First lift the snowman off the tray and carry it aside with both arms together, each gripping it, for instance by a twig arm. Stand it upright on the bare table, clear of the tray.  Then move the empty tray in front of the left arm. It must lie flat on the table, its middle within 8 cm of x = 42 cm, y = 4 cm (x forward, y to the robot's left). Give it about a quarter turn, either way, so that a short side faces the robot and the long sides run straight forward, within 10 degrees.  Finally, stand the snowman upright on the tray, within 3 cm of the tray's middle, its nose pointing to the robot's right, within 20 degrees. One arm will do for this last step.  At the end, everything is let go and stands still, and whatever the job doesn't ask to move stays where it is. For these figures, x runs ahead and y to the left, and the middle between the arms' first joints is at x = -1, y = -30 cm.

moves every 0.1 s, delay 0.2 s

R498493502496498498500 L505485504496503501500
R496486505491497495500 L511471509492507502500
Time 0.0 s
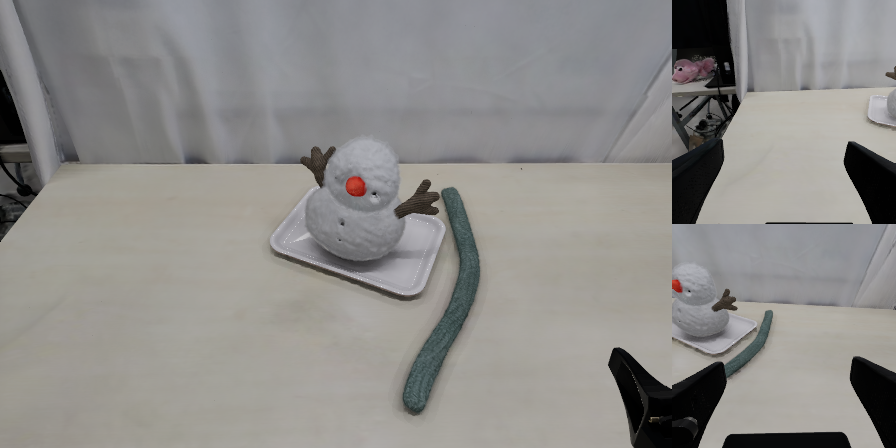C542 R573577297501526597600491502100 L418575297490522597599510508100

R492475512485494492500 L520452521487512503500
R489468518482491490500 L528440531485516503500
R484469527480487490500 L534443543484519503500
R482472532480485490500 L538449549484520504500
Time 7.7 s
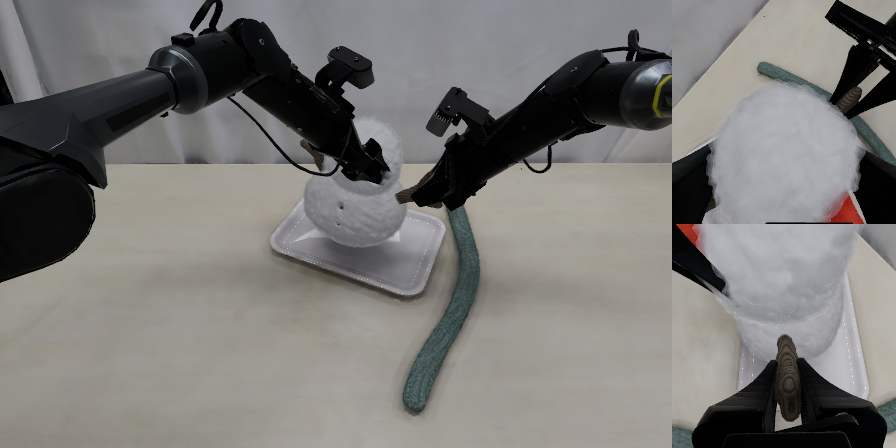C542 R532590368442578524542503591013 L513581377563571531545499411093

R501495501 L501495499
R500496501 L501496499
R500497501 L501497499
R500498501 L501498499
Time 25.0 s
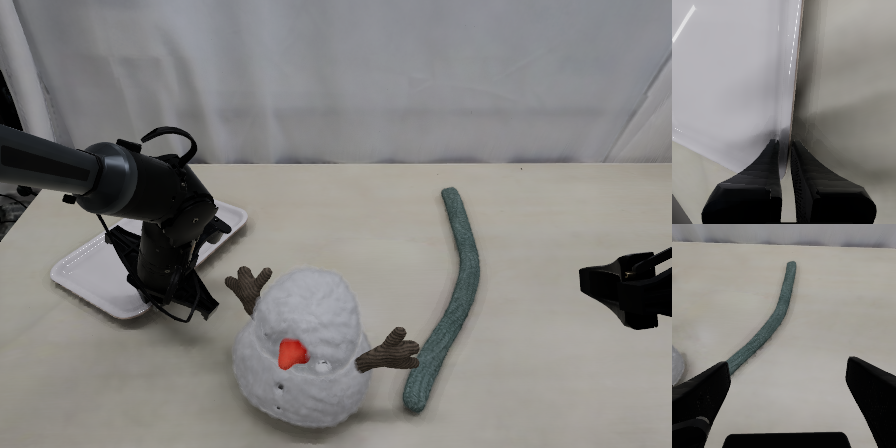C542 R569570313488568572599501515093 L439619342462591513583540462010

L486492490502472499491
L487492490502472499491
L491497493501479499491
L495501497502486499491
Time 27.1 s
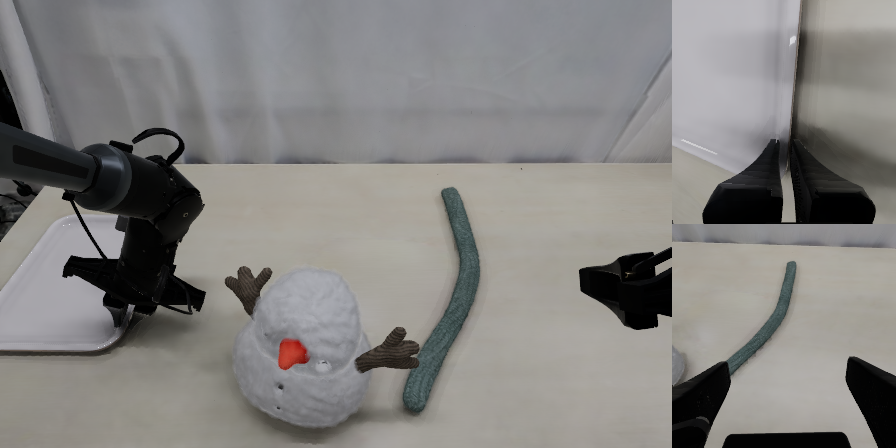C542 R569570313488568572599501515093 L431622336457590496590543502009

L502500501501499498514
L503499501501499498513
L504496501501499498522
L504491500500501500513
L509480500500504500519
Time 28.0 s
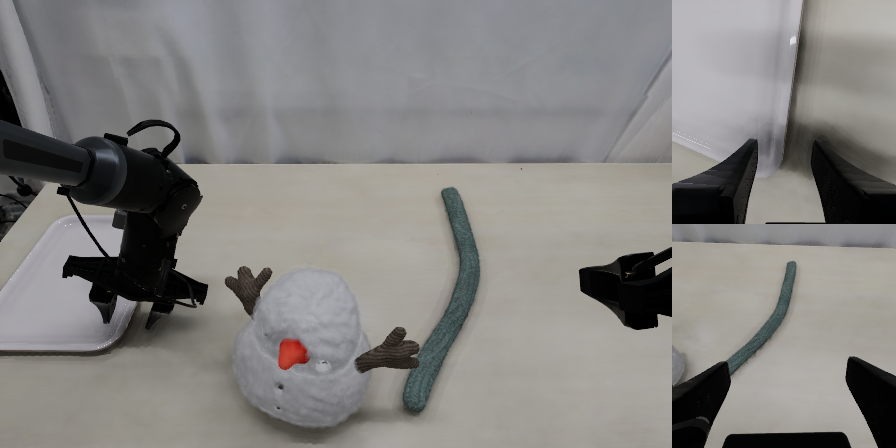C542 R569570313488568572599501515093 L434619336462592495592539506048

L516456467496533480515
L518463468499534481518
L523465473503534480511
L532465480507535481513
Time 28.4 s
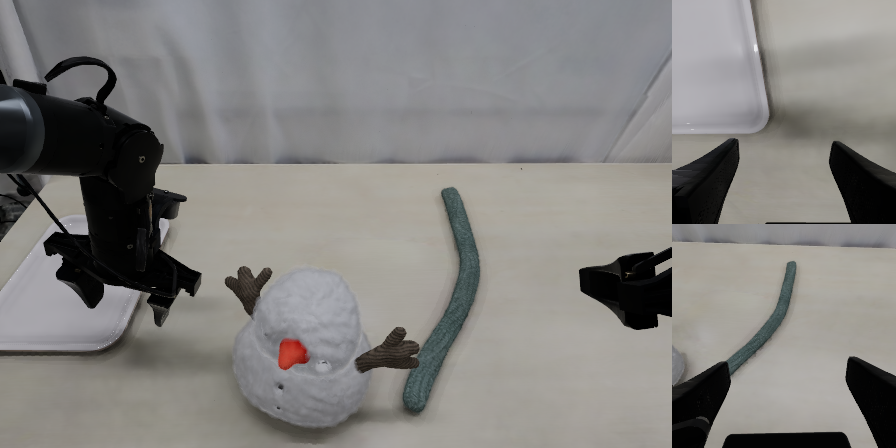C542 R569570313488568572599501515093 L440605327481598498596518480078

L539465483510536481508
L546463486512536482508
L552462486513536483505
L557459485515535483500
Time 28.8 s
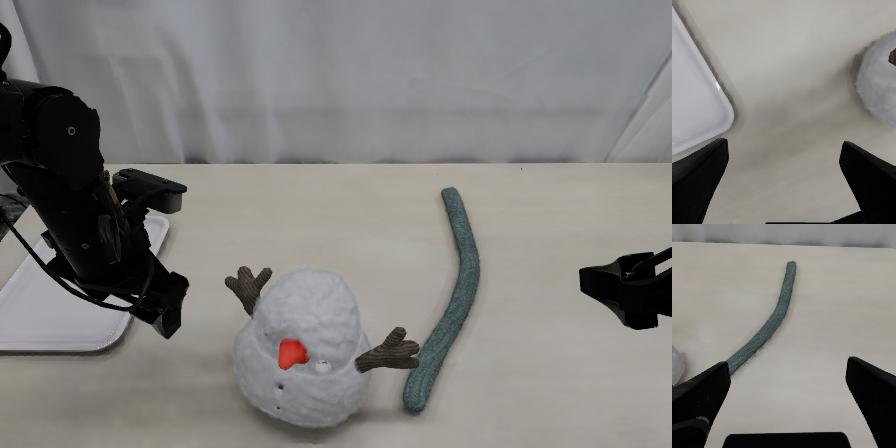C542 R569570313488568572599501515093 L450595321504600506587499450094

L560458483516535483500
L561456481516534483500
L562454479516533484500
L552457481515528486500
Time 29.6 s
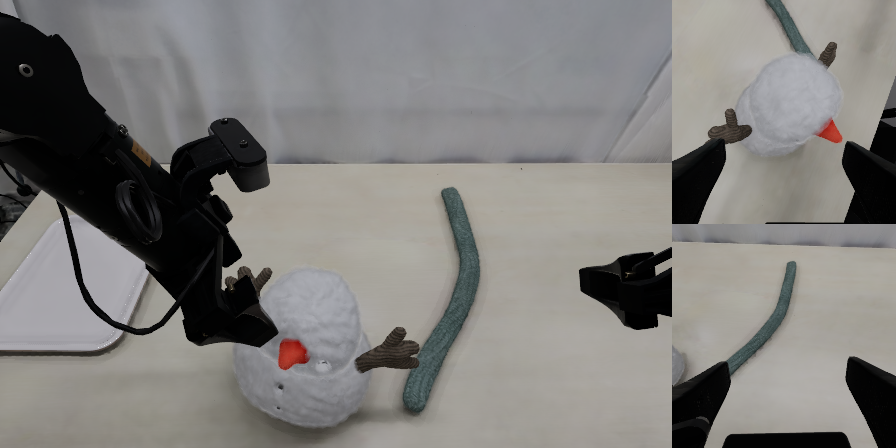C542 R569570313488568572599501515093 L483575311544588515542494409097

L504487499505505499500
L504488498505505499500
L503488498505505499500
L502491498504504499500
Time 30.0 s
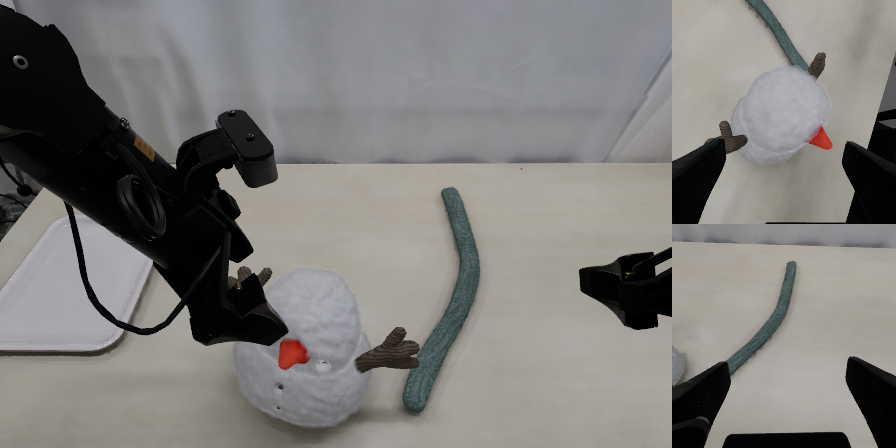C542 R569570313488568572599501515093 L485573310547587515539495408097

L501494499503503500500
L501497499
hold
hold
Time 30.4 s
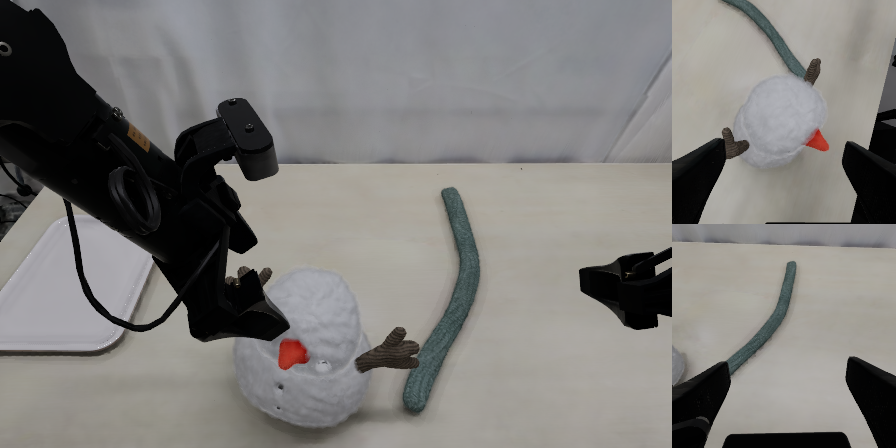C542 R569570313488568572599501515093 L485571310548586517536498407097

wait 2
L503509500
L508517501
L515529503
L519540505499500500500
L520543506
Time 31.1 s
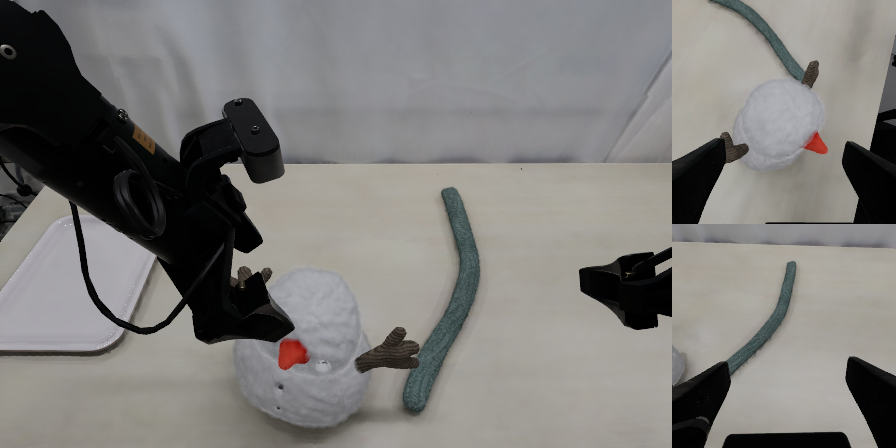C542 R569570313488568572599501515093 L487572310549586518535500406097

L518540506
L515532505
L512527505
L508522504
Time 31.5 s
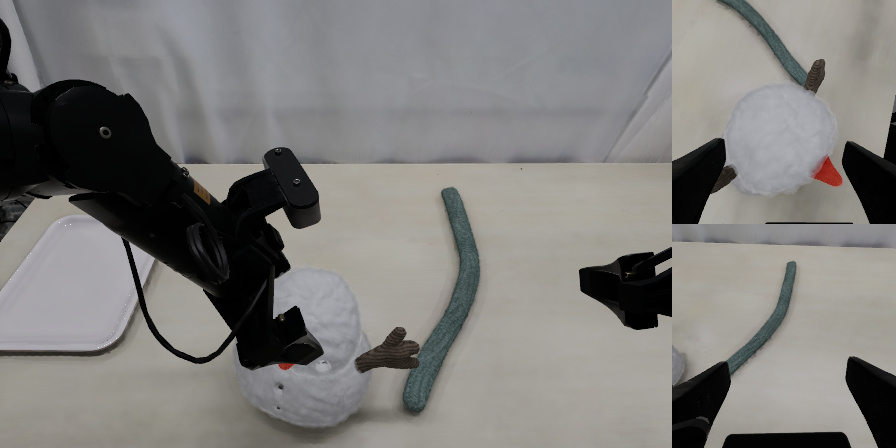C542 R569570313488568572599501515093 L494583312549586517534499406097

L506520503
L503516501
L501513500
L500510499
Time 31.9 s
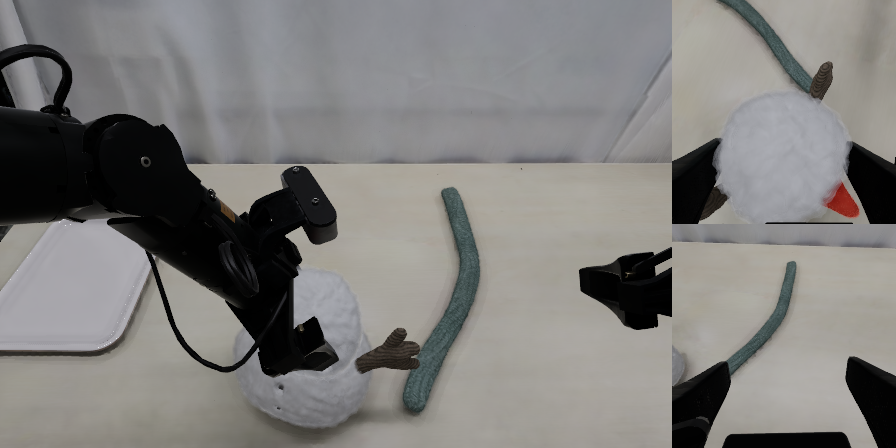C542 R569570313488568572599501515093 L496587313549585517534500406097

L500510499
L499509499
L499510499
L499508499
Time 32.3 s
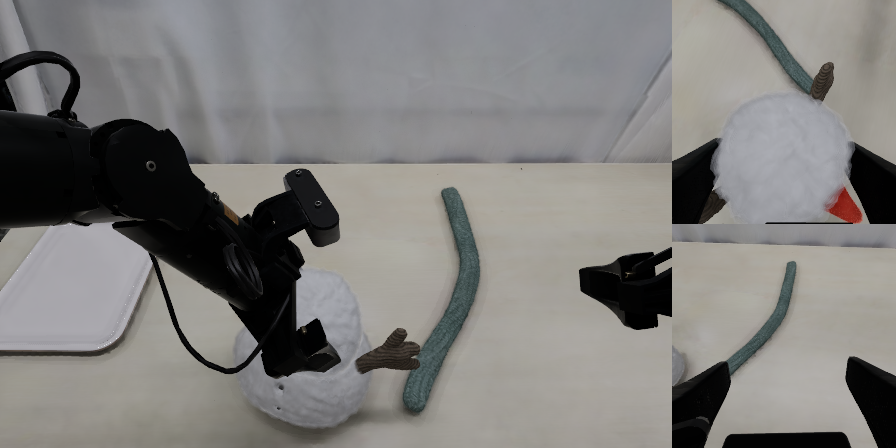C542 R569570313488568572599501515093 L496588313549585517534500406097

L500505499
L500502499
hold
hold
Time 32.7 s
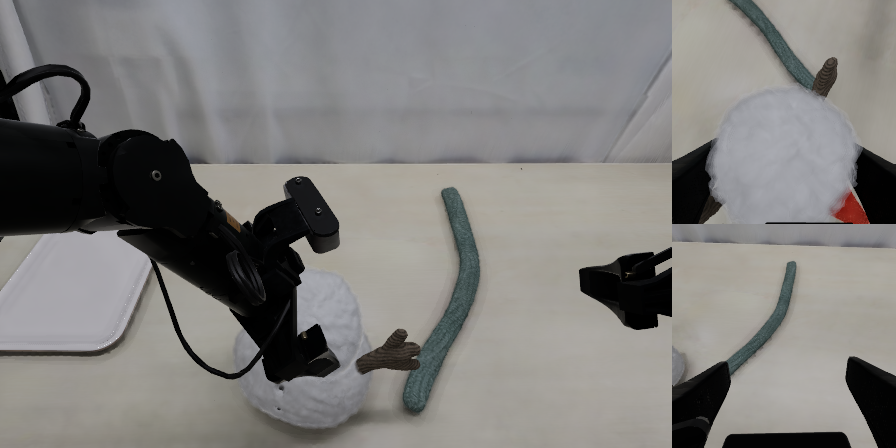C542 R569570313488568572599501515093 L496589313549586517535499406097

L500501500500500500460
L500501500500500500460
L500500500500500500460
L500500500500500500460
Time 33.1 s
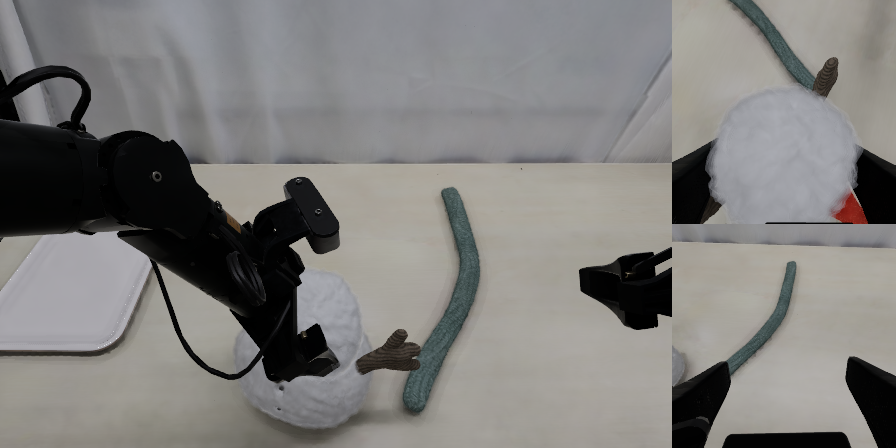C542 R569570313488568572599501515093 L496590313549586517535499406095

L500500500500500500460
hold
L500492500
L500484500
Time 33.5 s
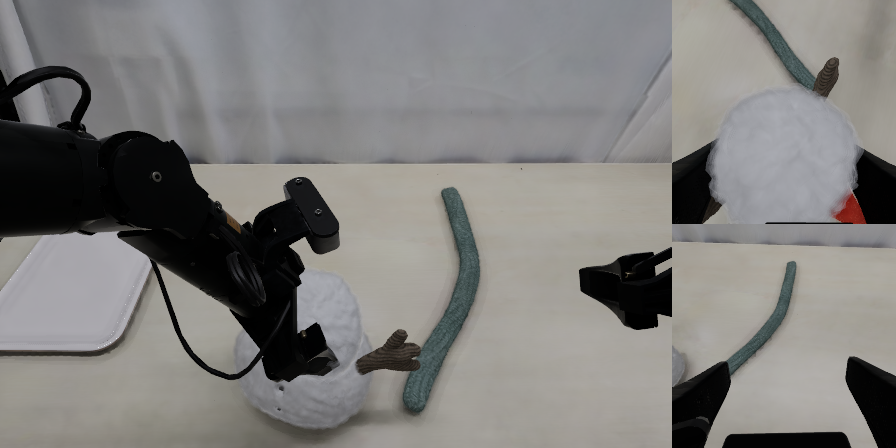C542 R569570313488568572599501515093 L496590313549586517535499406093

L500473500
L500462500
L501465502
L502472504503500498490
L501481504503500498490
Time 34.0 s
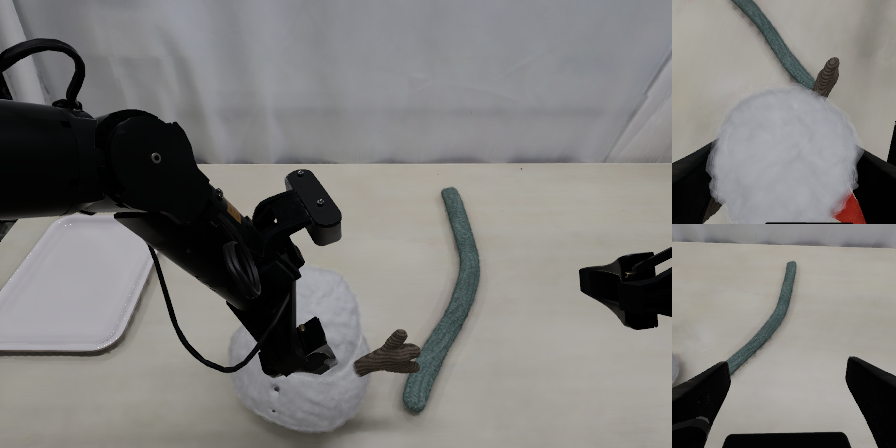C542 R569570313488568572599501515093 L496586312547587514534497406093

L501484503503500498490
L501485503503500498490
L501485504503500498490
L501487504503500498490
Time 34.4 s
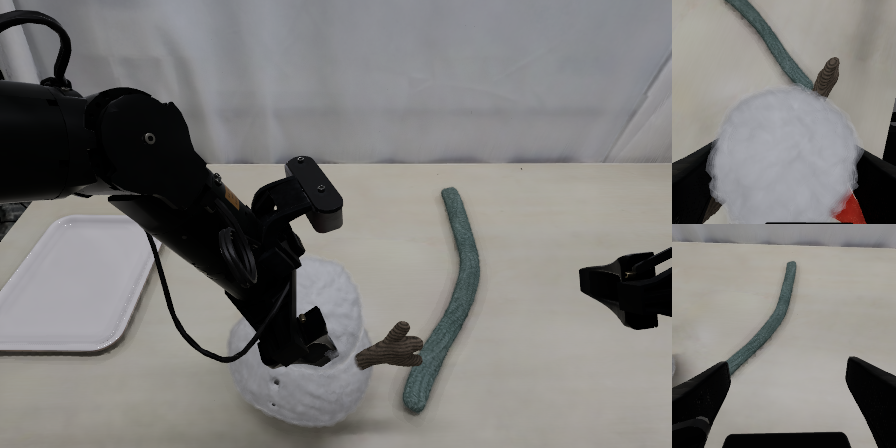C542 R569570313488568572599501515093 L496584312547587514534497406093

L501491503
L500495502
L499498501
hold
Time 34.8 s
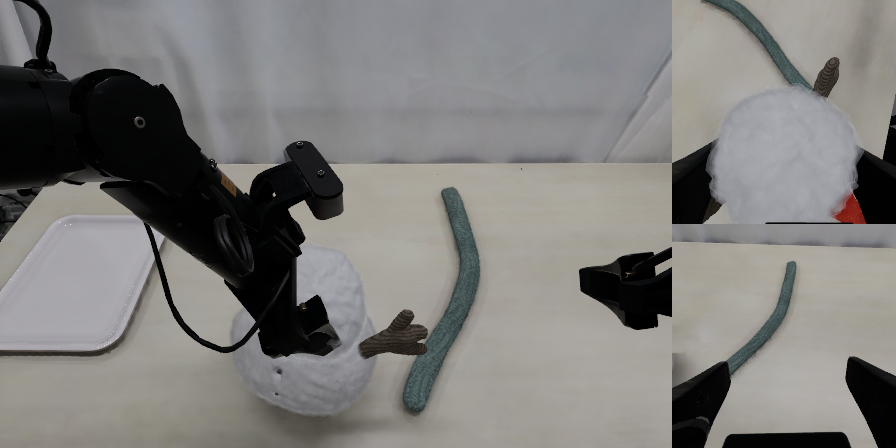C542 R569570313488568572599501515093 L496581312548586516534499406093

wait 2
L489500506500494500490
L478500512500487500490
L464501520500478500490
L454504526500472500490
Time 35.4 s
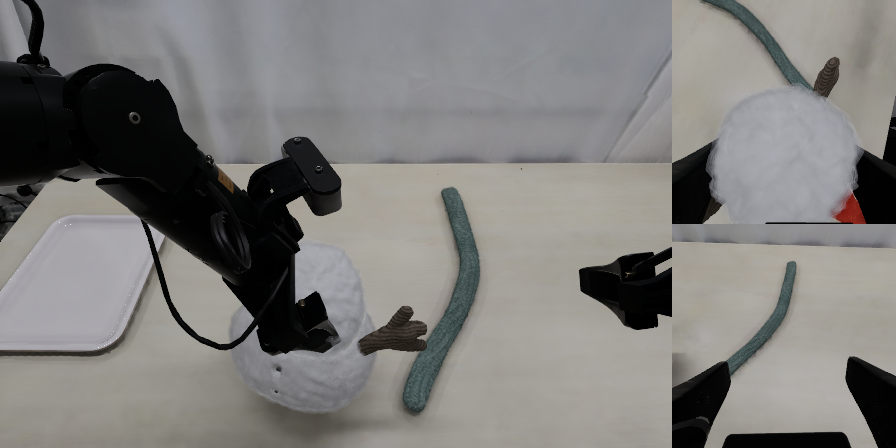C542 R569570313488568572599501515093 L495579313548586518536499407093

L451504529500469500490
L451503529500468500490
L452502528501468500490
L453502527501468500490
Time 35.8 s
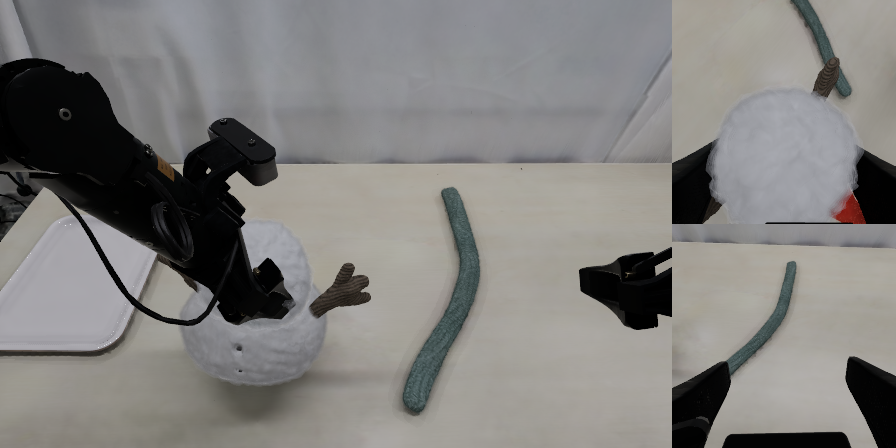C542 R569570313488568572599501515093 L481579321540586530562498422093

L454502527501468500490
L455503526501469500490
L455503526501469500490
L456502526501469500490
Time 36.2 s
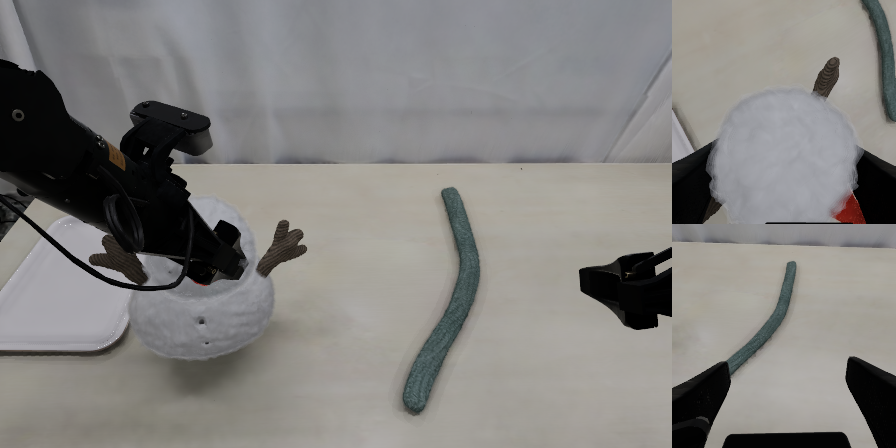C542 R569570313488568572599501515093 L466579329526587542586499449093

L456502526501468500490
L457502527501468500490
L456503526501469501490
L455505525500469501490
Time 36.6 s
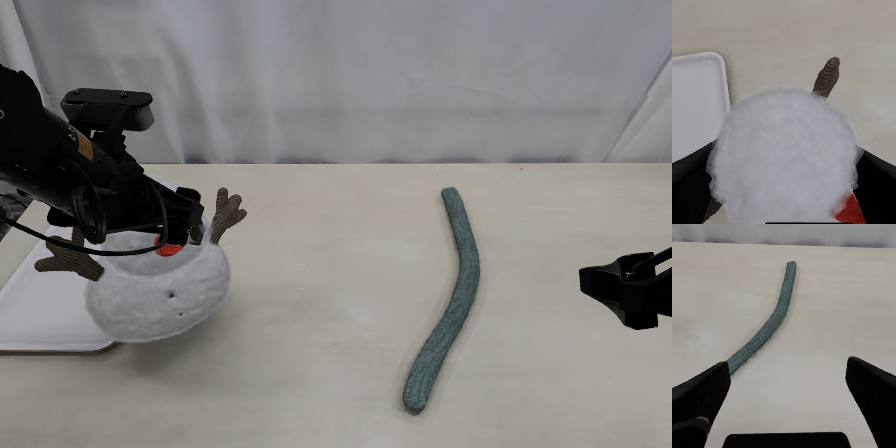C542 R569570313488568572599501515093 L449578338507586551599499487093

L454505525499469501490
L453505525499469501490
L452505526499469501490
L451505526499469501490
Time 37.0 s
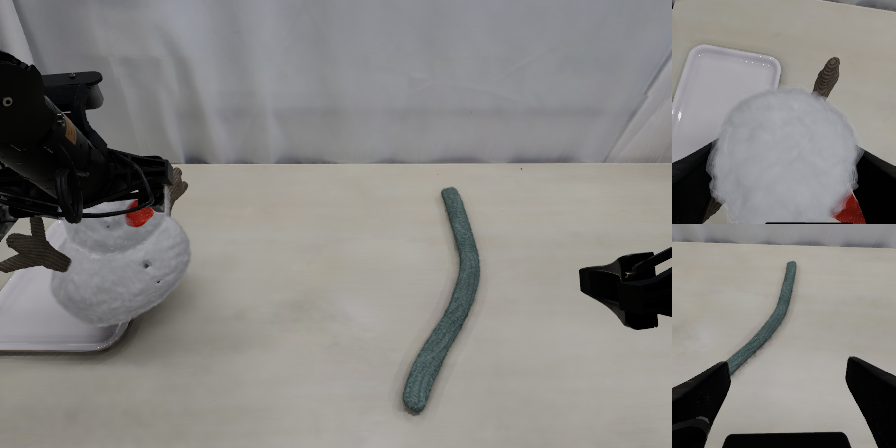C542 R569570313488568572599501515093 L437578346491586551598499519093

L451505525498470501490
L451505524498470502490
L456508521498474502490
L461511518498478502490
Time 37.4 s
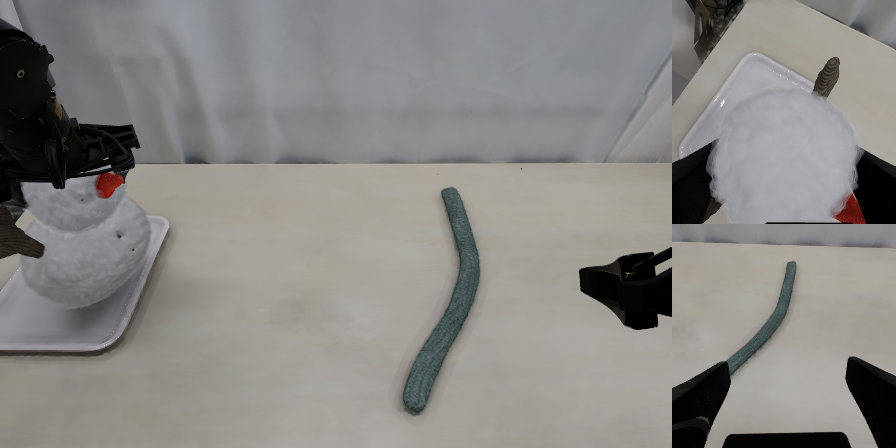C542 R569570313488568572599501515093 L421578355474586545586499552093

L473518512498486502490
L482523507498491501490
L491525503498496501490
L496523502
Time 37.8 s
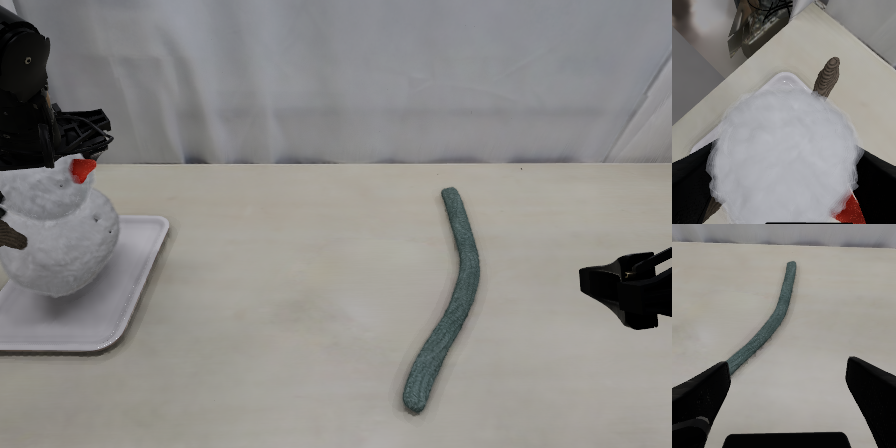C542 R569570313488568572599501515093 L409581360464586536571500571093

L498521502
L499521501
L499517501
L499513500
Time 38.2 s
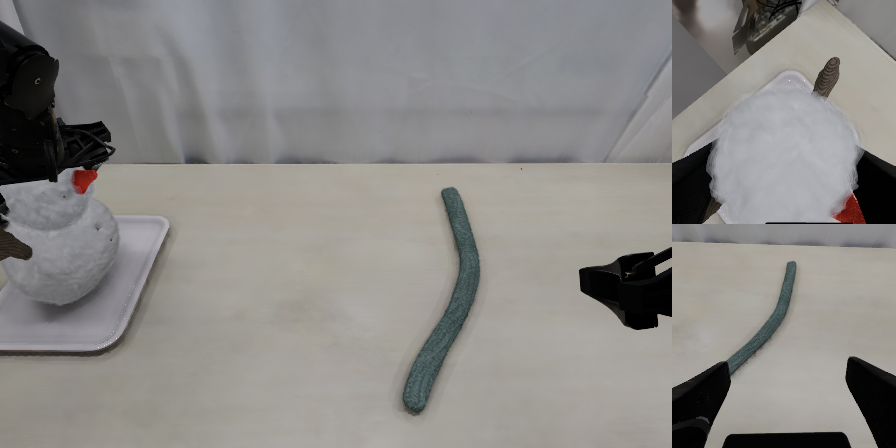C542 R569570313488568572599501515093 L408586361463586535568499573093

L499510500
L499509499
L499509499
L499509499
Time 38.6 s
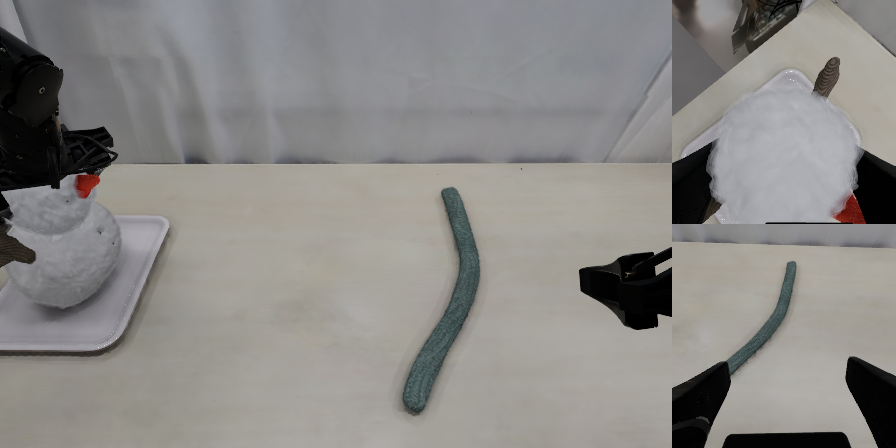C542 R569570313488568572599501515093 L408587361463586535568499573093

L499507500
L500505500
L500502500
L500502500
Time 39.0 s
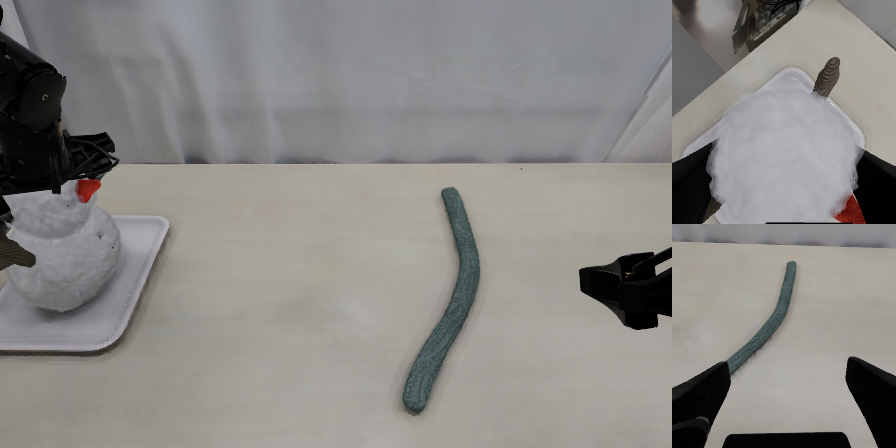C542 R569570313488568572599501515093 L408589361462586535569501573093

L500502499
L500502499
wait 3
L500501499500500500514
L500501499500500500508
L500501499500500500506
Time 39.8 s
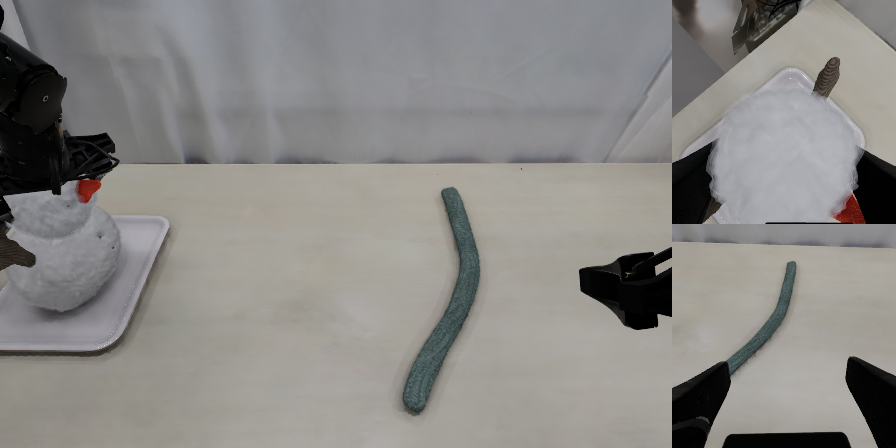C542 R569570313488568572599501515093 L408589361462586535569501572093

hold
hold
hold
L503492497
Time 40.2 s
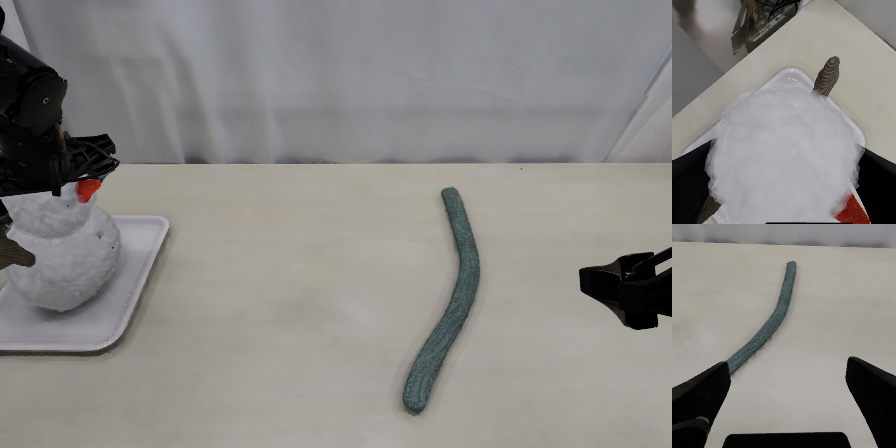C542 R569570313488568572599501515093 L408589361462586535569501572099

L506485494
L512472488
L518460484
L520454477502503501500
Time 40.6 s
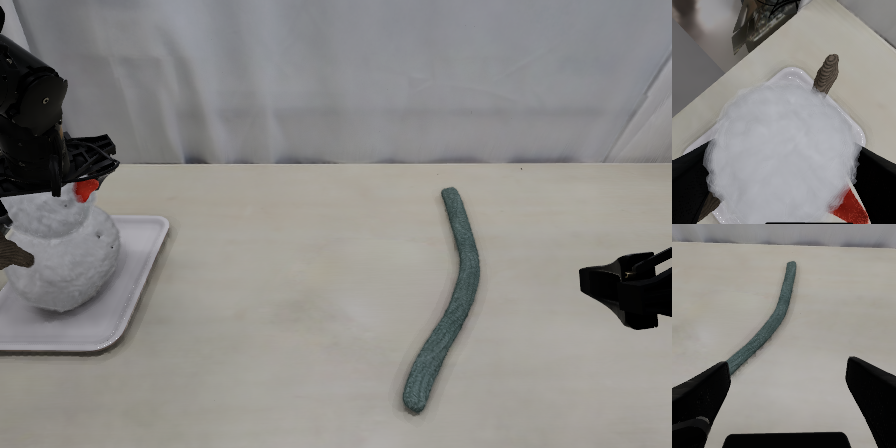C542 R569570313488568572599501515093 L409588359462586535569502572099

L520453471504507502500
L516463464506511504500
L511476459507515507500
L507485464507515507500
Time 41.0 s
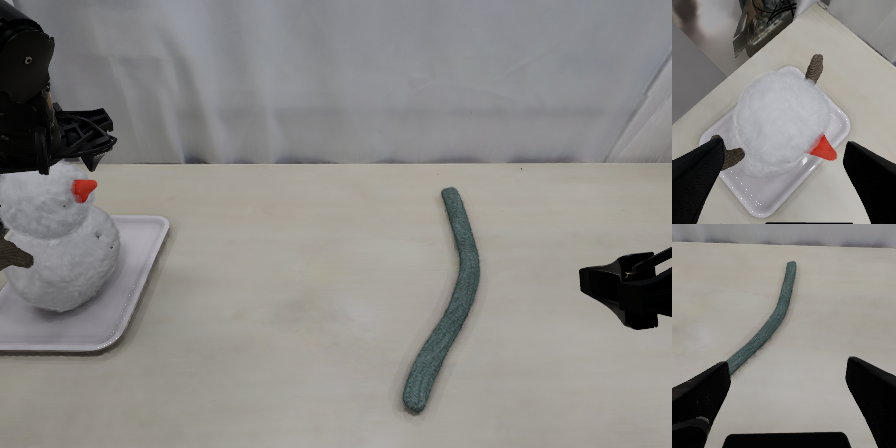C542 R569570313488568572599501515093 L414575353462584539572500570099

L506487474507514506500
L505489487506509503500
L504492495504506502500
L503494500502503501500
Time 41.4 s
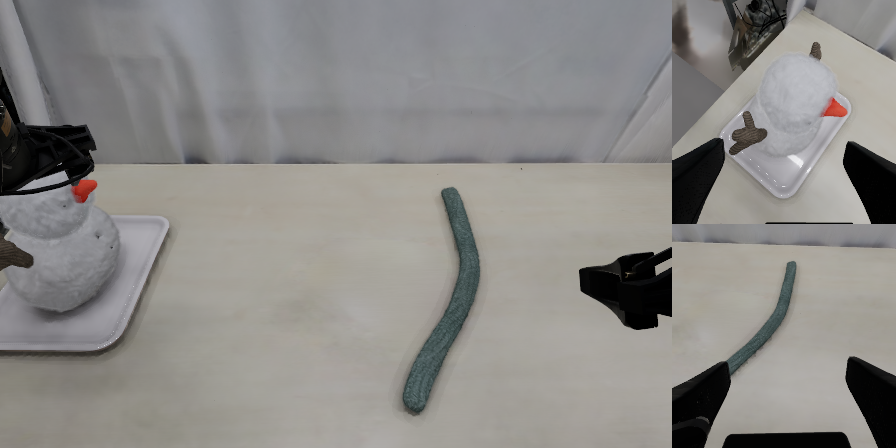C542 R569570313488568572599501515093 L416571341463580548580501560099

L503495501
L503495502
L503495502
L502495501
L501496501
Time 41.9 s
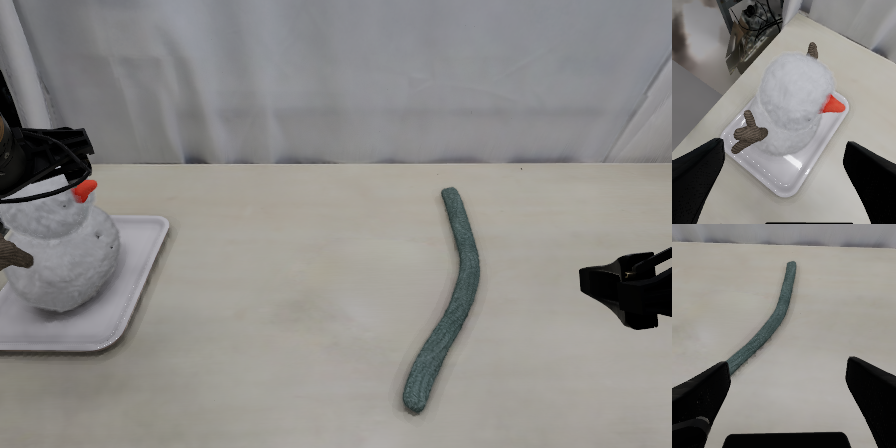C542 R569570313488568572599501515093 L416570340463579550582501557099

L501496501
L500498501
L500498501
L500498501
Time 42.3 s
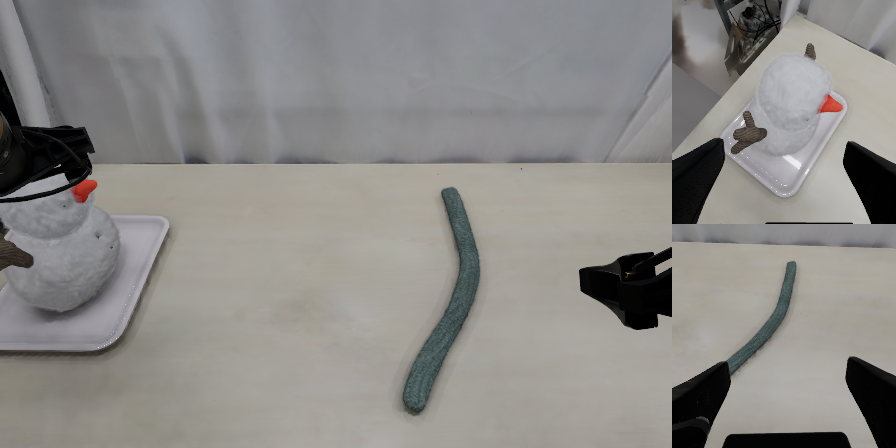C542 R569570313488568572599501515093 L417570340464578551582501557099

hold
hold
hold
hold
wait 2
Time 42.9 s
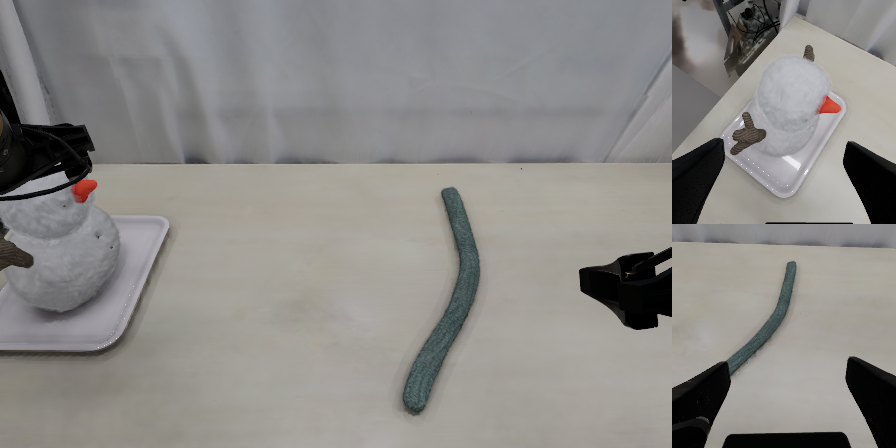C542 R569570313488568572599501515093 L417569340464578551582501557099

hold
hold
hold
hold
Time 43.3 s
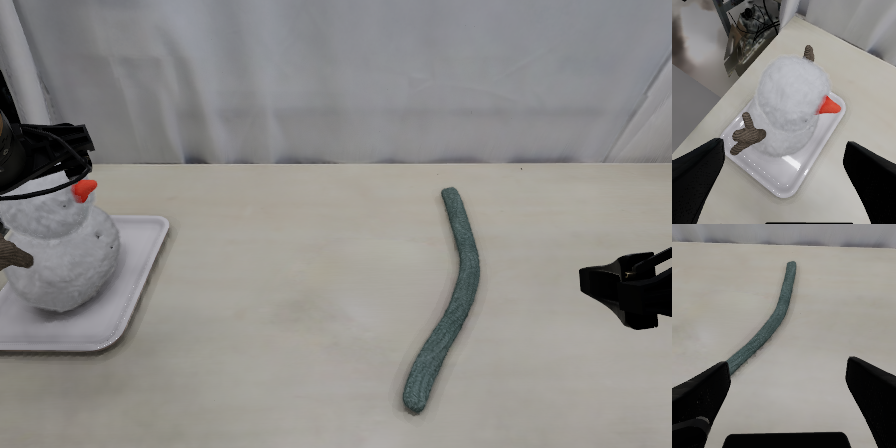C542 R569570313488568572599501515093 L417569340464578551582501557099

hold
hold
hold
hold
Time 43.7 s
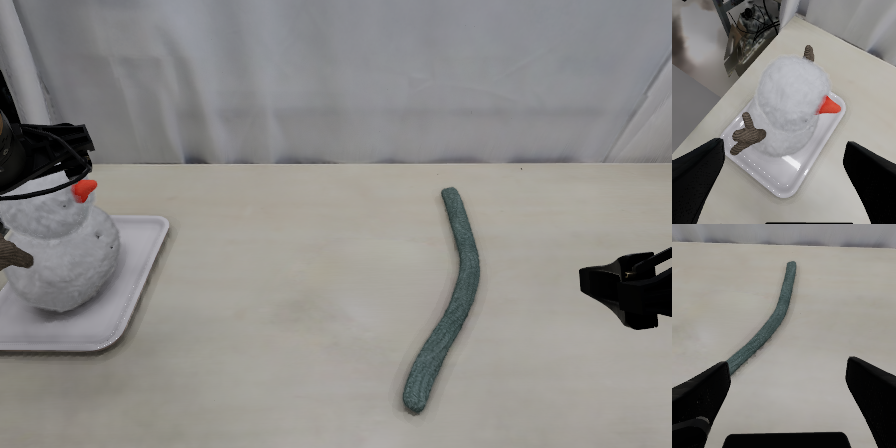C542 R569570313488568572599501515093 L417569340464578551582501557099

hold
hold
hold
hold
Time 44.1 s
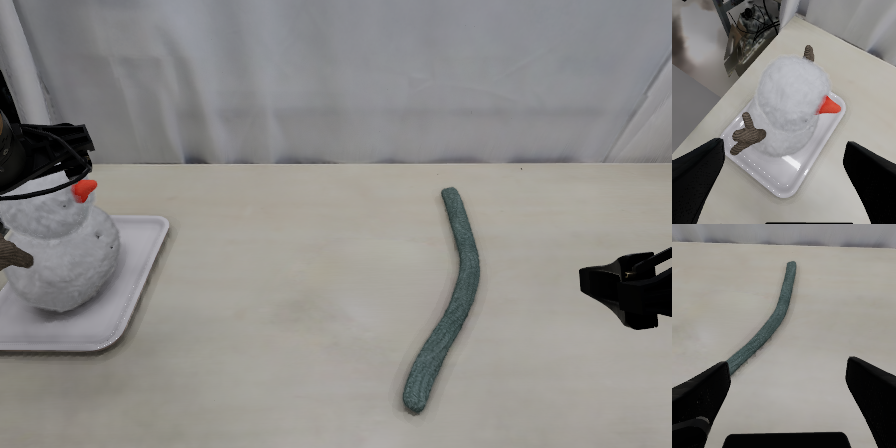C542 R569570313488568572599501515093 L417569340464578551582501557099

done
